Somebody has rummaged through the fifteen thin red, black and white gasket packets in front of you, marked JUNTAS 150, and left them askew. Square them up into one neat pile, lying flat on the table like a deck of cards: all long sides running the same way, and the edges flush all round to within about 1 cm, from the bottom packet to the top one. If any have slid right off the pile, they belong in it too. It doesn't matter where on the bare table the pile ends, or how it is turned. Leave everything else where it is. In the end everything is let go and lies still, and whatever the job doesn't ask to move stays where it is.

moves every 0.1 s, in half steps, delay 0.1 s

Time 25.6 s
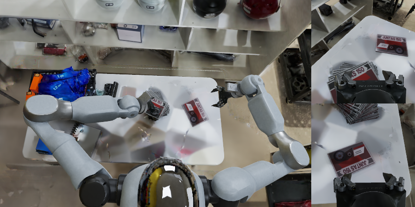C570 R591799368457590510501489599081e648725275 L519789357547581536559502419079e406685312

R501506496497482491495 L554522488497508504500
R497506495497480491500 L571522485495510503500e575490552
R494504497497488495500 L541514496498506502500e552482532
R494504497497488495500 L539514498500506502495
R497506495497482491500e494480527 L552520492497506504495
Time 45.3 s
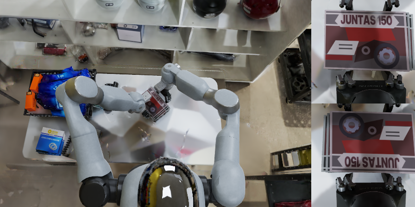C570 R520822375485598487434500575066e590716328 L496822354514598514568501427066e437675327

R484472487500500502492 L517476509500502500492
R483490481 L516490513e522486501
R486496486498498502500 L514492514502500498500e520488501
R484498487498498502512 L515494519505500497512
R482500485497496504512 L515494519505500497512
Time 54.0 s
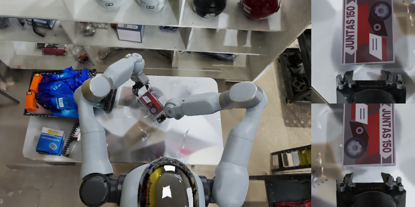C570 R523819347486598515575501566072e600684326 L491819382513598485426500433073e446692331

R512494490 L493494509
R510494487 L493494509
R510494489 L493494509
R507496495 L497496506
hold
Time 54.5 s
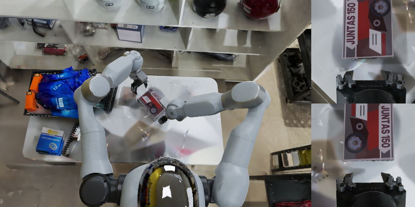C570 R525817345486598515575501566072e601681325 L489817385513598486426500433073e446692331

hold
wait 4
R503500496 L498500502
R507498493 L495498505500498498500
R514494486506500503514 L488494514497496495513
R517492482507500505514 L483492520495498495513
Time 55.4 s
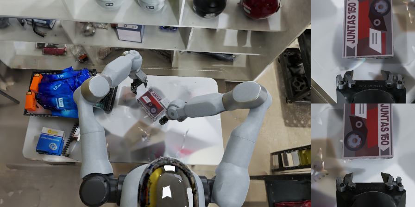C570 R526816344485597518575500566075e603680324 L489817385516597484427500432075e446693331

R516496476503500505510 L482494522496498497510
R511496483504500503515 L489494520497500495515
R510496487504498503512 L494496515497500495513
R508496487504498503509 L489496517498498498509
R510496487503500505500 L492496515498500498500
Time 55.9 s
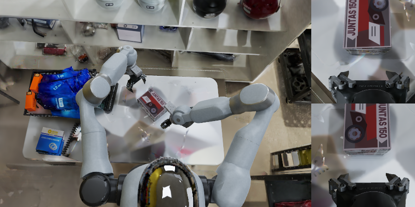C570 R529815340482596521575500566097e609680321 L485816389519596480427500431097e446698332

R506498489 L494498511
R508500489502500502505 L494498511498500498505
R506498491504500503505 L494496509496500497505
R505500493 L496498510
L499500506
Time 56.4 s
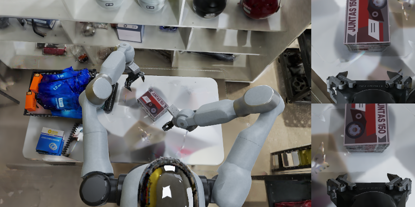C570 R531815338480595523576500566101e612680320 L483815391521595478427500432101e448701332

hold
hold
hold
hold
hold
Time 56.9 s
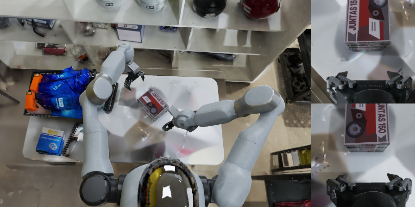C570 R531815338480595523575500566101e612680319 L483815391521595478427500431101e448702332

hold
hold
hold
hold
hold
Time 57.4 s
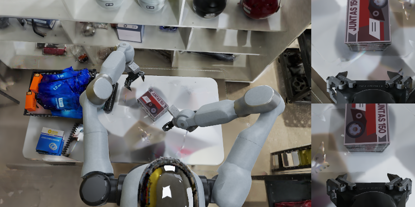C570 R531815338480595523575500566101e612680319 L484815391521595478427500432101e448702332

hold
hold
hold
hold
hold
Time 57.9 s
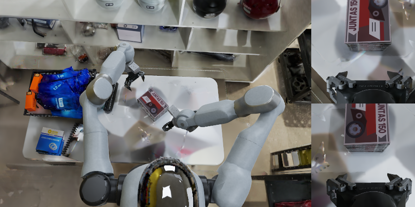C570 R531815338480595523575500566101e612680319 L484815391521595478427500432101e448702332

done
